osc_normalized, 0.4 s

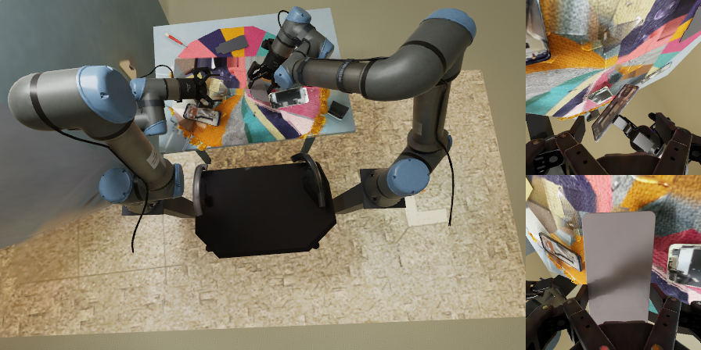R 399 5 90, -43 48 -77, -6 -86 -50, 79. L 395 153 121, 27 -83 -49, 91 5 42, 87. Camera -178 -7 1118, 22 0 -98, -3 -100 -1

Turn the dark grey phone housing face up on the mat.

[-0.004, 0.118, 0.058, 0.111, 0.255, -0.314, -0.57, 0.009, -0.106, -0.071, -0.105, 0.066, 0.077, -1.00]
